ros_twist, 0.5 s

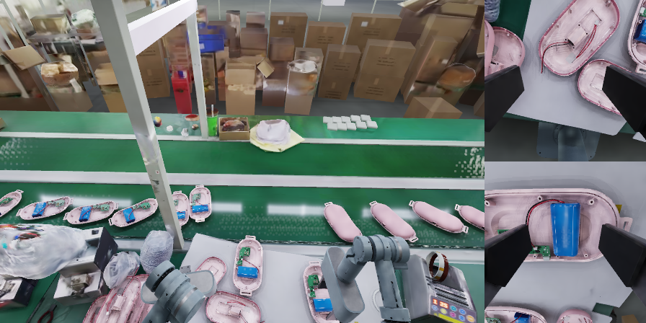R 471 -257 50, 1 -1 -100, -100 -3 -1, 76. L 471 139 101, 25 0 -97, 15 -99 4, 88. Base. Camera 215 -1 808, 76 0 -65, 0 -100 0

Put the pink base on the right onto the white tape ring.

right_twist: {linear: {x: 0.000, y: 0.000, z: -0.026}, angular: {x: 0.00, y: 0.00, z: -0.01}}
right_gripper: {position: 0.052}
left_twist: {linear: {x: 0.000, y: 0.000, z: 0.000}, angular: {x: 0.00, y: 0.00, z: 0.00}}
left_gripper: {position: 0.088}
cmd_vel: {linear: {x: 0.000, y: 0.000}, angular: {z: 0.000}}
